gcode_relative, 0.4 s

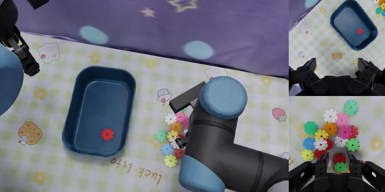R 279 -142 48, 0 0 -100, 63 -78 0, 37. L 326 230 311, -1 1 -100, -68 -73 0, 85. Camera 79 -35 802, 37 5 -93, 13 -99 0

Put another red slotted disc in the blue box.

T1 G91 G1 X-6.0 Y-11.0 Z-6.5 A0.0 B0.0 C2.4 S37.0
